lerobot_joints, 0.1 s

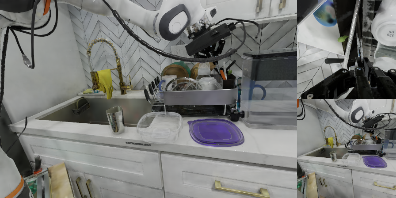R joints 4 19 -14 -93 17 152 -56, 801 -115 471, 64 -3 -76, -44 80 -41, 9. Camera 184 -480 557, 53 78 -33, 80 -59 -11
{"j1.pos": 3.7, "j2.pos": 19.0, "j3.pos": -13.9, "j4.pos": -93.4, "j5.pos": 16.5, "j6.pos": 152.4, "j7.pos": -56.3, "grip.pos": 10}

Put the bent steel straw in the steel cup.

{"j1.pos": 3.8, "j2.pos": 18.3, "j3.pos": -14.0, "j4.pos": -94.0, "j5.pos": 16.4, "j6.pos": 152.6, "j7.pos": -55.9, "grip.pos": 0}
